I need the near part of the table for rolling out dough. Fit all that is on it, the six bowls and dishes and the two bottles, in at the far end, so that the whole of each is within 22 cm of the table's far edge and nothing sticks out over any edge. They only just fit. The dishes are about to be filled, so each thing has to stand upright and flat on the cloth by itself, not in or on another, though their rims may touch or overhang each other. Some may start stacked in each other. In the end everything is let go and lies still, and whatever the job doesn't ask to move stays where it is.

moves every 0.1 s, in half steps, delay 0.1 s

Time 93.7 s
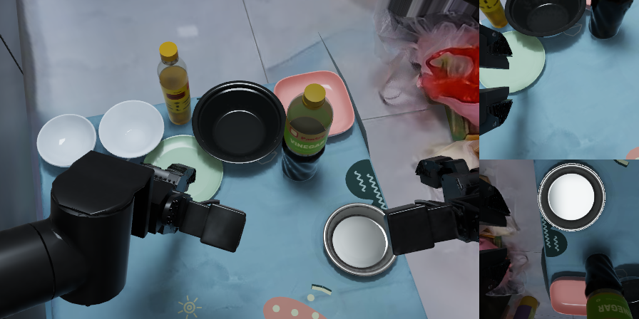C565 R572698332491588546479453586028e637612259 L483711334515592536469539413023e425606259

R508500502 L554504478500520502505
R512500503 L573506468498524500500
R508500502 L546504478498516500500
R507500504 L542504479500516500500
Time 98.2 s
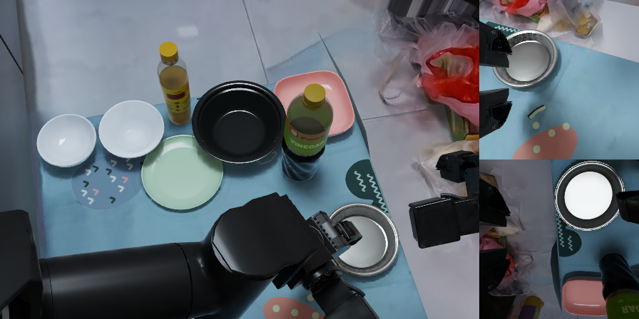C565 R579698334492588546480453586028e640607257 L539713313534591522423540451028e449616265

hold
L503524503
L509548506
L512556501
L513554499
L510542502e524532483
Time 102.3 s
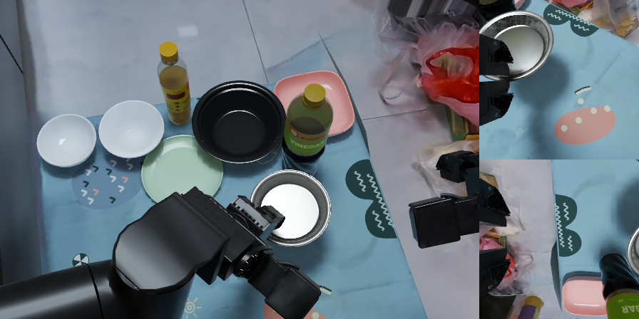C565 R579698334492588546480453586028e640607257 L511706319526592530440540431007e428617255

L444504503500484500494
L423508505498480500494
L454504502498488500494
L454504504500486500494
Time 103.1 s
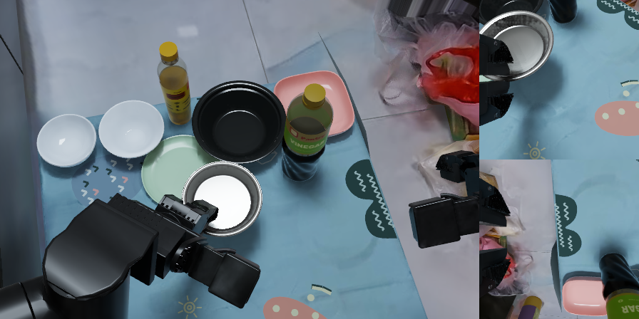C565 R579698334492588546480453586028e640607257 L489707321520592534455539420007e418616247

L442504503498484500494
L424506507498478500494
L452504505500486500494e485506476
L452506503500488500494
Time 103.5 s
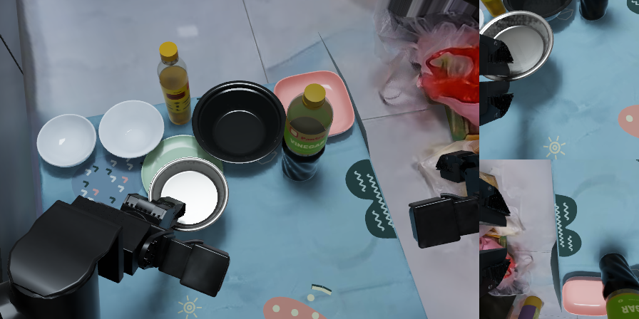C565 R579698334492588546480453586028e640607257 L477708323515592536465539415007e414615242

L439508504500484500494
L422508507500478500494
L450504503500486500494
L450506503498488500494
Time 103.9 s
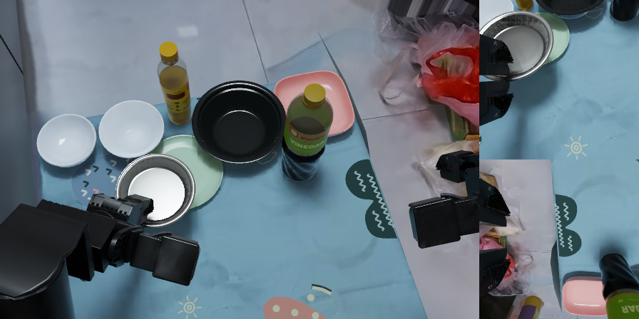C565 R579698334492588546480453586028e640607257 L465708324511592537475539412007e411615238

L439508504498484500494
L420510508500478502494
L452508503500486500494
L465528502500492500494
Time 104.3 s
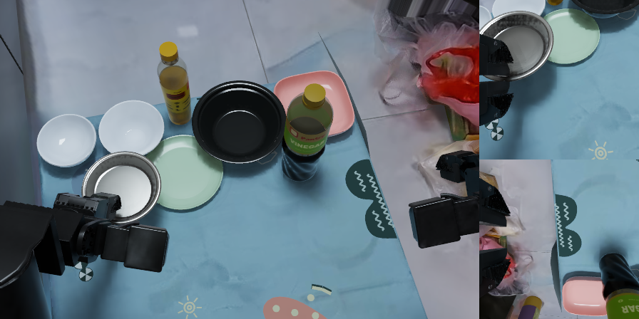C565 R579698334492588546480453586028e640607257 L454710325507592538485539409007e409615236

L463548502500492500494
L464544498498492500494
L488542497
L500542500
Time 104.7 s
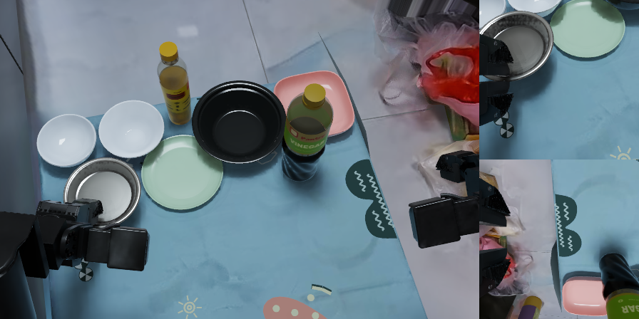C565 R579698334492588546480453586028e640607257 L448717326506592538488539408007e410616235

L503544495
L503534495
L501524502
L500518510
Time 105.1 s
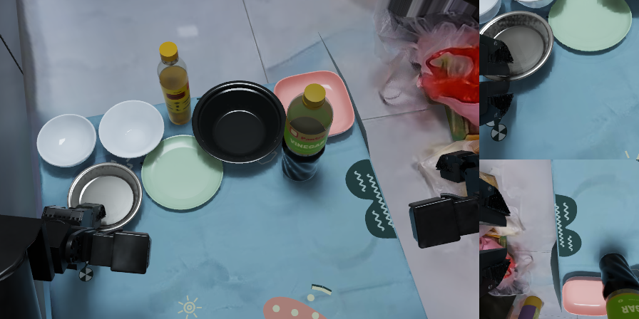C565 R579698334492588546480453586028e640607257 L448723326506592538489539408007e413619237

L498514510
L500512510
L501508506
L500504508
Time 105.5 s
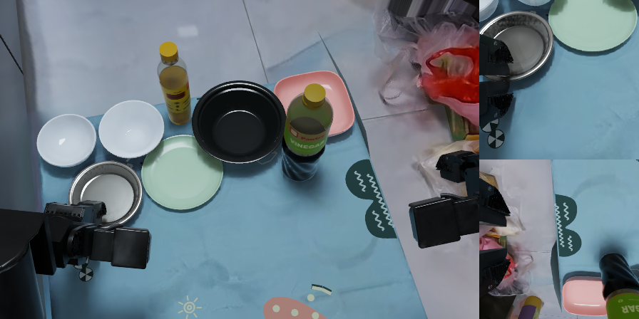C565 R579698334492588546480453586028e640607257 L447726328506592538489538408007e415620238

L499502512
L499502514
L500500510
L501500504
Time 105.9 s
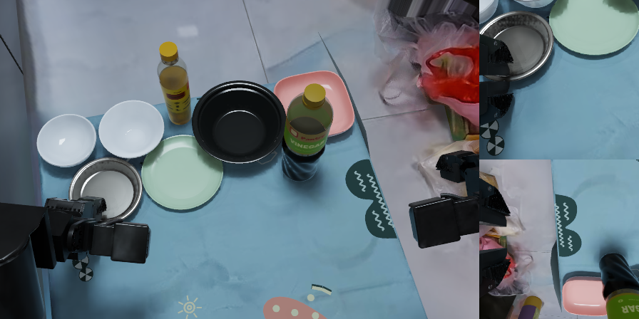C565 R579698334492588546480453586028e640607257 L447726330506592538489538408007e416620239

hold
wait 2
L500500500500500500516
L500500500500500500516
L500500500500500500513
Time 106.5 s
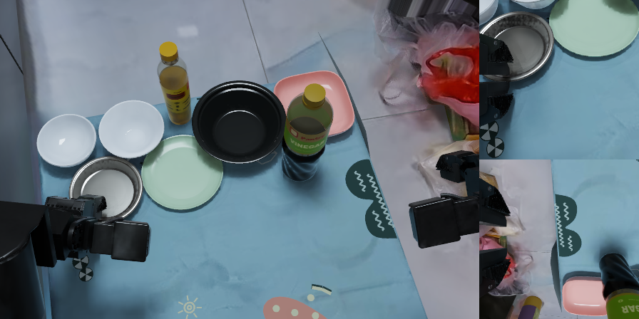C565 R579698334492588546480453586028e640607257 L447726331506592538489538408016e416621240

L500500500500500500506
hold
hold
hold
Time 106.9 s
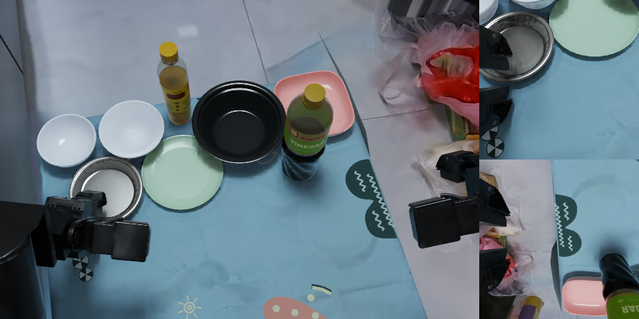C565 R579698334492588546480453586028e640607257 L447726331506592538489538408022e415620239

hold
L499480496
L500462492
L495428486
L495406478
L500424463
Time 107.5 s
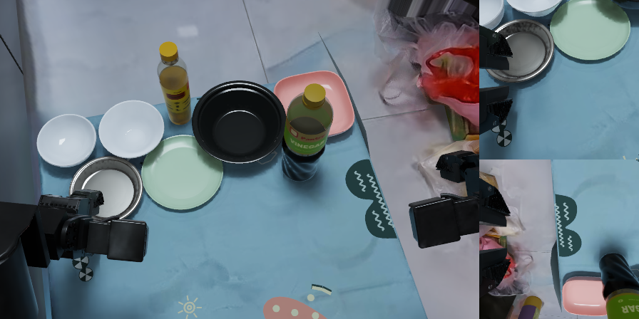C565 R579698334492588546480453586028e640607257 L447714327506593537489538408022e410616235

L509454445
L512474429
L507492450
L507494450
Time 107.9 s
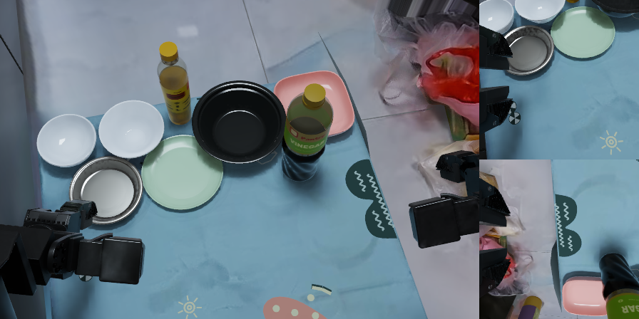C565 R579698334492588546480453586028e640607257 L449706317506592538489539409022e404611228

L509490436
L514488423
L507496450
L509494451
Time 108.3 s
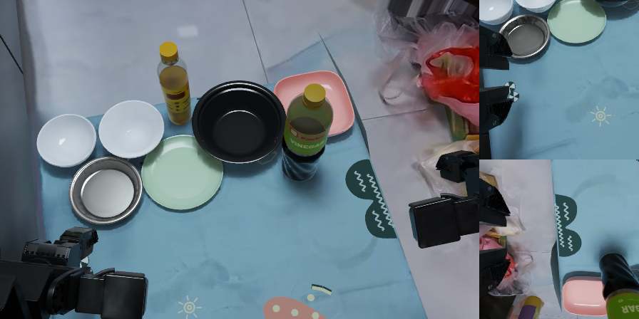C565 R579698334492588546480453586028e640607257 L451703306507592538489539408022e400610222

L508488440
L514490431
L508496448
L508496459
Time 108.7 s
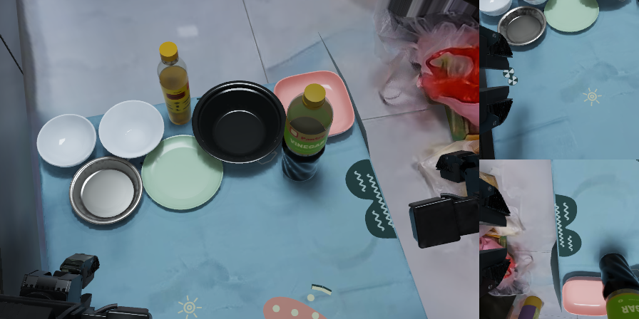C565 R579698334492588546480453586028e640607257 L453701296506592538489539409022e398608217

L505496462
L506496464
L503498470
L503498476
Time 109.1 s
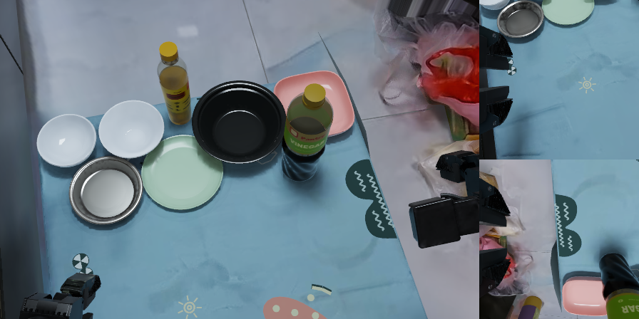C565 R579698334492588546480453586028e640607257 L454699290506592538489539409022e397607214

L503500480
L502500482
L500500482
L502500482
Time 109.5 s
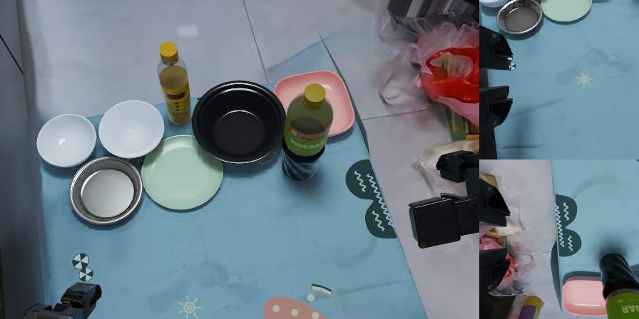C565 R579698334492588546480453586028e640607257 L455699287506592538489539409022e397607213

L502500482
L501500488
L499502494
L499502496
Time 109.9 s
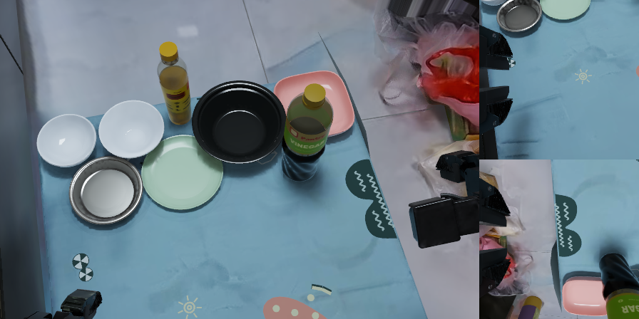C565 R579698334492588546480453586028e640607257 L455698286506592538489539408022e397606212

L499502496
L499502496
L499502496
L499502496
L499502496
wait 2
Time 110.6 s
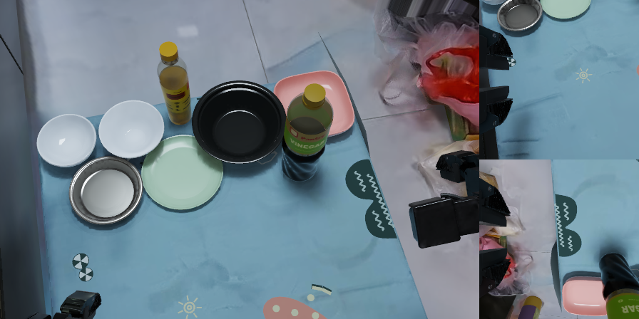C565 R579698334492588546480453586028e640607257 L455698285506592538489539408022e397606211

hold
hold
hold
hold
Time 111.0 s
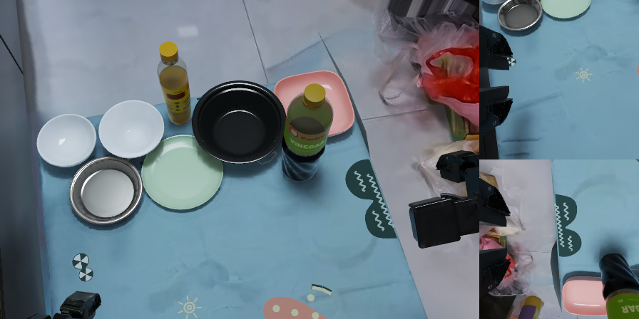C565 R579698334492588546480453586028e640607257 L455698285506592538489539408022e396606211

hold
hold
hold
hold
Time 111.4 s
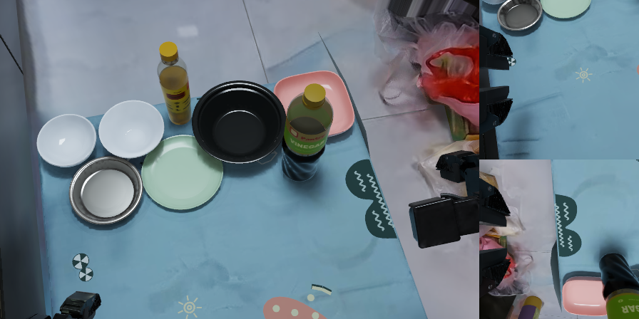C565 R579698334492588546480453586028e640607257 L455699285506592538489539408022e396606211

hold
hold
hold
hold
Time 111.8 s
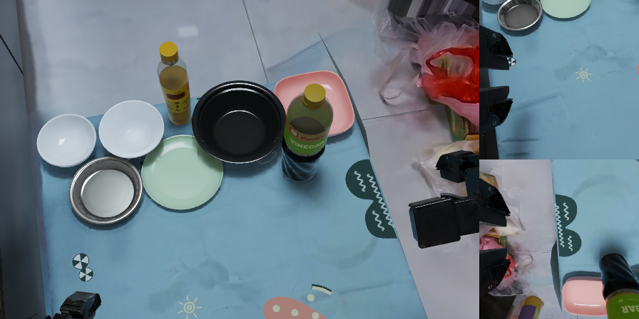C565 R579698334492588546480453586028e640607257 L455699285506592538489539408022e396606211

done
